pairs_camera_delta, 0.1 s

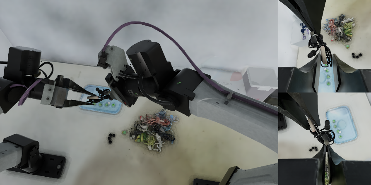R -75 5 593, -77 0 63, 43 -74 52, 4. L -142 19 602, 96 20 18, -18 98 -10, 23. Camera 715, 0 -53 -85

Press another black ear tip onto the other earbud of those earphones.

R: position x=-3 y=+1 z=+2 rotation rx=-0.3 ry=-0.3 rz=-0.1 grip=-4 | L: position x=+0 y=-1 z=+0 rotation rx=+0.1 ry=+0.3 rz=+0.0 grip=-11
